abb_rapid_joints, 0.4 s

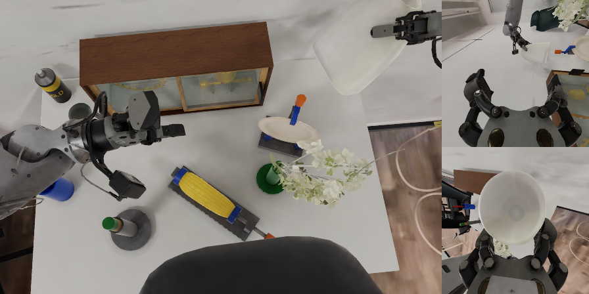R joints 6 -34 29 -66 13 0 82, 564 -340 373, 42 51 -75, 28 -86 -43, 88. L joints -24 -36 42 -99 75 40 50, 416 68 391, 8 -98 19, 4 -19 -98, 120. Camera 188 12 975, 28 -3 -96, -9 -100 0
T_ROB_R: MoveAbsJ [5.8,-33.5,29.1,-65.6,12.9,-0.2,82.3], vmax, fine, tool0;
T_ROB_R: g_MoveTo 88.2;
T_ROB_L: MoveAbsJ [-24.3,-36.5,41.7,-98.7,75.0,40.5,50.5], vmax, fine, tool0;
T_ROB_L: g_MoveTo 120.2;

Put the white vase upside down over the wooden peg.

T_ROB_R: MoveAbsJ [7.4,-32.3,28.5,-68.0,21.4,4.2,82.7], vmax, fine, tool0;
T_ROB_R: g_MoveTo 47.7;
T_ROB_L: MoveAbsJ [-23.2,-35.8,40.1,-98.6,76.1,39.5,50.1], vmax, fine, tool0;
